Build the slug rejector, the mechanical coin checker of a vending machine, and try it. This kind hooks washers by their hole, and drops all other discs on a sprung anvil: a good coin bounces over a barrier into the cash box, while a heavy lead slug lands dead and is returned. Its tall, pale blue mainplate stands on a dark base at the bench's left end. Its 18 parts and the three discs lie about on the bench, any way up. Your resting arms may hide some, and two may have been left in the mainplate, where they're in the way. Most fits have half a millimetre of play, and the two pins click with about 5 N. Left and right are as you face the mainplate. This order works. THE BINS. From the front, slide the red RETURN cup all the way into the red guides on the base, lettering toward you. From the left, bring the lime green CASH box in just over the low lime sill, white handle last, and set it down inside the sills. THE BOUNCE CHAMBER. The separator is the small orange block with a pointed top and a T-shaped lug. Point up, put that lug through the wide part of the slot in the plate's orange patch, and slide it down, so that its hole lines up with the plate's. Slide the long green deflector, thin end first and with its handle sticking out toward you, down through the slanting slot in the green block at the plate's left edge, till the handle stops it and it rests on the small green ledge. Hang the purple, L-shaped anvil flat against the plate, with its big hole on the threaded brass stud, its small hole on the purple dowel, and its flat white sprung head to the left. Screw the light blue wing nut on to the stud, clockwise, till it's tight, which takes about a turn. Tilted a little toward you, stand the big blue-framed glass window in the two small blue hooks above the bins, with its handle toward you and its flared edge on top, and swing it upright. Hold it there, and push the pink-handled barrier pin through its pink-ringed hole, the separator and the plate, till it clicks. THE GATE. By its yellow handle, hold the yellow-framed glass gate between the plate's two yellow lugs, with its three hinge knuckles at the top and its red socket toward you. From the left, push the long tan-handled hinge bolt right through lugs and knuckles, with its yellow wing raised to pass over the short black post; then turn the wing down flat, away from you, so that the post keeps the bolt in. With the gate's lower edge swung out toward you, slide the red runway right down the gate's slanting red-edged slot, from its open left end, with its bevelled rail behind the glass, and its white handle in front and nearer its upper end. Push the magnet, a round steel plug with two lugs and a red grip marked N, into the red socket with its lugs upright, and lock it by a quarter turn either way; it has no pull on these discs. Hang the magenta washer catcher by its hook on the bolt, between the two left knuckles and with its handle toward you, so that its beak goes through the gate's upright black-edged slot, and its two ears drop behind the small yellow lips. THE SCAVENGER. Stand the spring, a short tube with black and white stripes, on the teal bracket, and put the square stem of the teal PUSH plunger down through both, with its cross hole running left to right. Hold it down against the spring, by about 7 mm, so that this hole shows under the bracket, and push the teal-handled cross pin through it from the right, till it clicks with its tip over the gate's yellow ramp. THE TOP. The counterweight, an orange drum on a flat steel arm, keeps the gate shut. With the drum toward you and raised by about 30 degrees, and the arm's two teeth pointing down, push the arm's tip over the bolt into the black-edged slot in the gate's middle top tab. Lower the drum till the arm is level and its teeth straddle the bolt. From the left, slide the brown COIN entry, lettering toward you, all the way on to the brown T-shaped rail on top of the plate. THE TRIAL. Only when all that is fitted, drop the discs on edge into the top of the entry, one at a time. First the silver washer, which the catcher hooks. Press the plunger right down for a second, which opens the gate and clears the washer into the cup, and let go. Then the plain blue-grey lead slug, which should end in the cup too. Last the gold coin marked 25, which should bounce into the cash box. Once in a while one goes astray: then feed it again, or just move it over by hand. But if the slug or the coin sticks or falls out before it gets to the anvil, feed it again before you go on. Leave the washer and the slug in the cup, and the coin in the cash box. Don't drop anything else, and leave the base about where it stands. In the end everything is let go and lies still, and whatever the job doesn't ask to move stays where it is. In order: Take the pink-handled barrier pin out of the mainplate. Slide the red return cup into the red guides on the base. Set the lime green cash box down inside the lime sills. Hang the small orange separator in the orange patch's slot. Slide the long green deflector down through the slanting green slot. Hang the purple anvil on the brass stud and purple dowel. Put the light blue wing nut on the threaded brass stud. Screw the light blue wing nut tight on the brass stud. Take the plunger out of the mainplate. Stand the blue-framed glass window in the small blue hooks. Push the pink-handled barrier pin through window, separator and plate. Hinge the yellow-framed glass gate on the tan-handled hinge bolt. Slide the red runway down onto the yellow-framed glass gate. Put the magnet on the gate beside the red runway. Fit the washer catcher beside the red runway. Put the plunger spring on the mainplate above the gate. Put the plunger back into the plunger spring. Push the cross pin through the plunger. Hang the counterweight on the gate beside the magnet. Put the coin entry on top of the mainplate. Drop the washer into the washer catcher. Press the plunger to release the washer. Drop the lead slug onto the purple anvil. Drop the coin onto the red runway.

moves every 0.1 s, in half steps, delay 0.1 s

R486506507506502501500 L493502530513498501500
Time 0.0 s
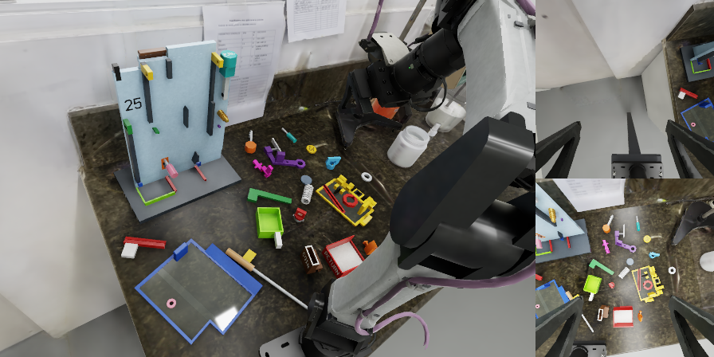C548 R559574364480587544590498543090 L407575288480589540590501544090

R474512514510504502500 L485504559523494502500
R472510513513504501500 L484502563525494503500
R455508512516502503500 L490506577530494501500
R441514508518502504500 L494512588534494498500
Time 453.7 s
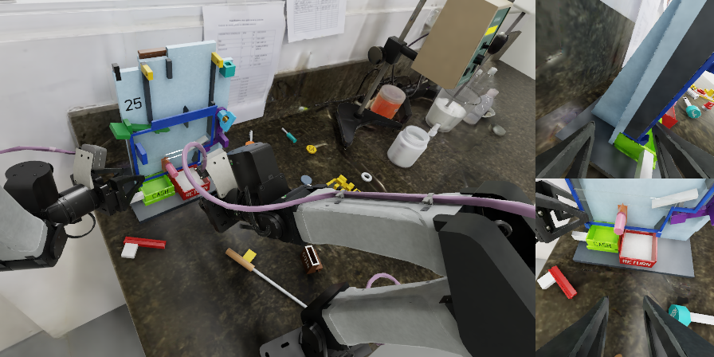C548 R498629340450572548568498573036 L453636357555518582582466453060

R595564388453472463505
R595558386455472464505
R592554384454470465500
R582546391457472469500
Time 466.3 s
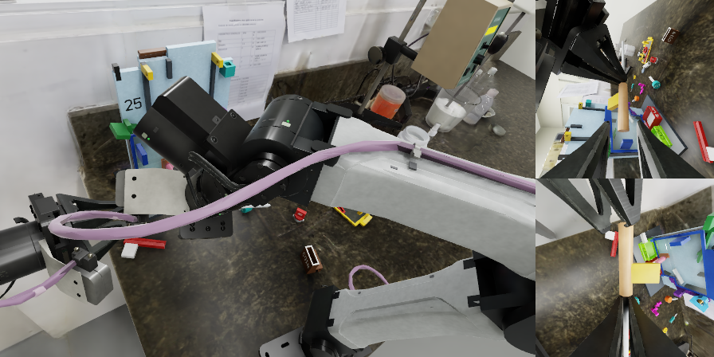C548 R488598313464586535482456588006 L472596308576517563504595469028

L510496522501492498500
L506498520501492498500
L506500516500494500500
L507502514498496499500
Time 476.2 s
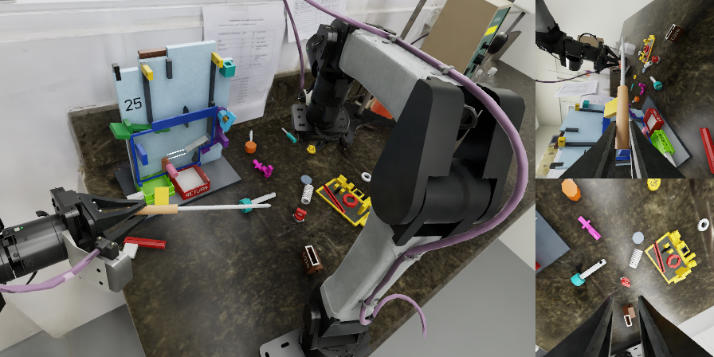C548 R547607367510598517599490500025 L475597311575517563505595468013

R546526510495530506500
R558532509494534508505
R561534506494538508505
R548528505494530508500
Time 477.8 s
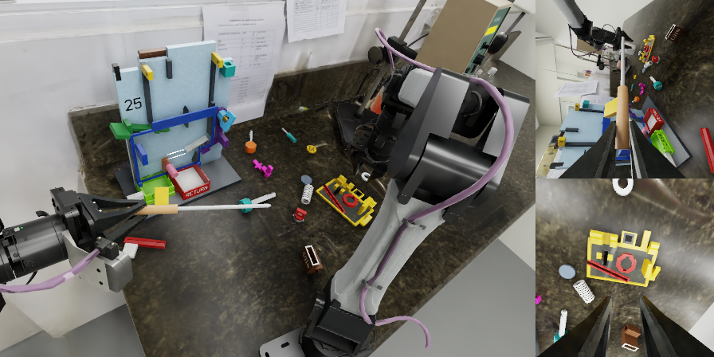C548 R584624368509600504578496437029 L475597311575517563505595468013

R528542478492520507500
R521538479492516507500
R515536478491512509500
R510532478492510507500
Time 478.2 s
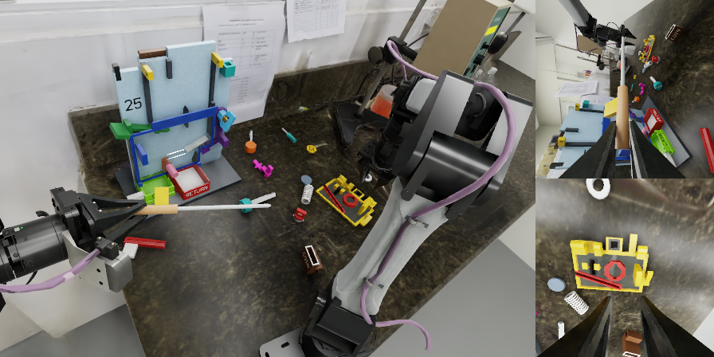C548 R589628366508600501571496430029 L475597311575517563505595468013

R510530478492508507500
R508530477492508507500
R507532475491508509500
R507534475491508509500
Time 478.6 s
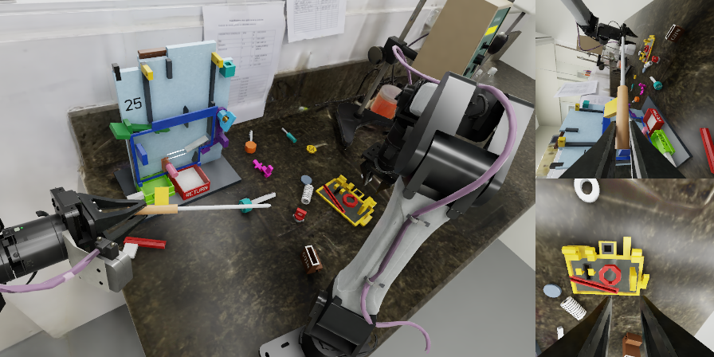C548 R591629365507600501569496428029 L475597311575517563505595468013

R502530477492506507500
R499526479492504507500
R496522480492502507500
R495520482492502507500
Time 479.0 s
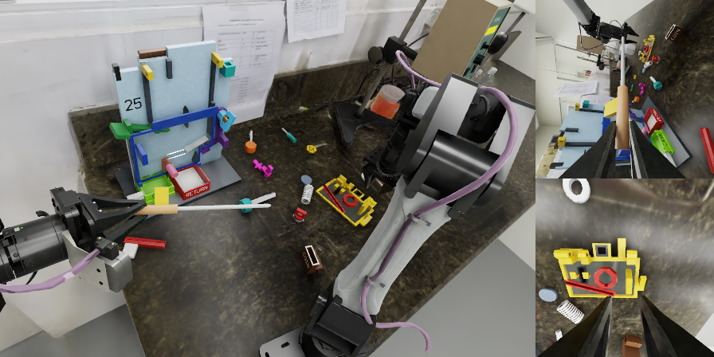C548 R592631365506600500568496426029 L475597311575517563505595468013

R495520482493502506500
R495520482493502506500
R495516482493502506500
R496512489496500505500
R497506492
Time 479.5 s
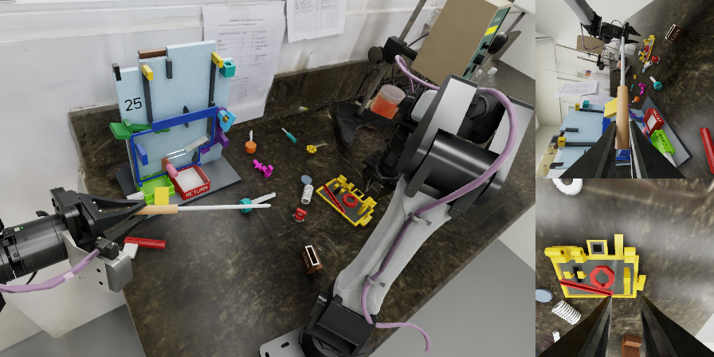C548 R592633363504600498567495426029 L475597311575517563505595468013

R496502494
hold
hold
hold
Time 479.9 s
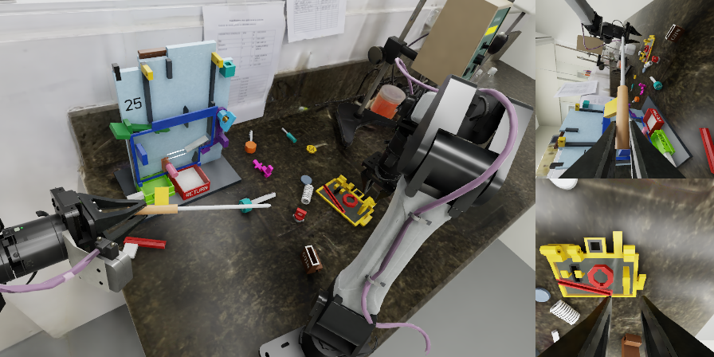C548 R591634362503600497567495426029 L475597311575517563505595468013

R503514504501500498500
R506530507504500497500
R508536511504500495500
R508536511504500495500
R509530513504500495500
R508524511
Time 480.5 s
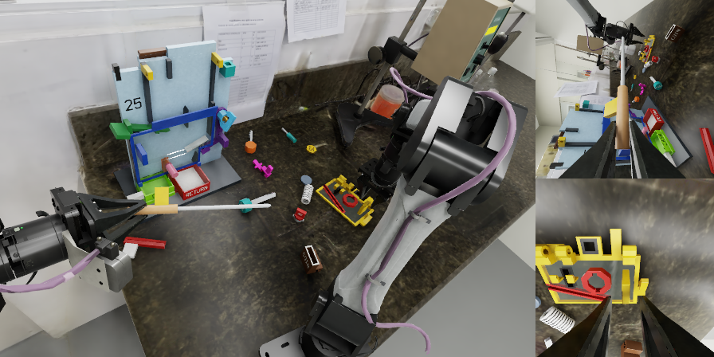C548 R591639362503600497567495426029 L475597311575517563505595468013

R509522509
R507516508
R506516505501500498500
R505516503
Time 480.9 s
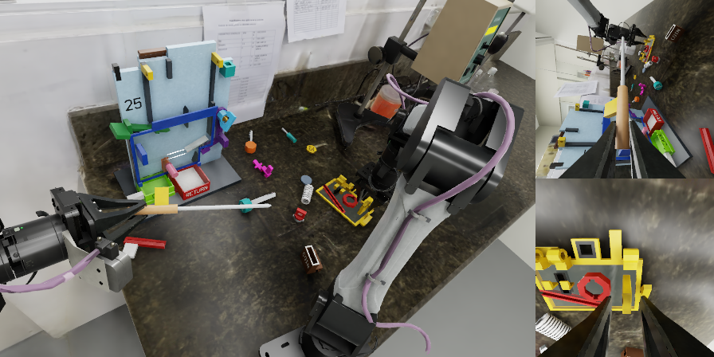C548 R591641362503600497567495426029 L475597311575517563505595468013

R504518500
R504516500498500499500
R505510503
R506506505
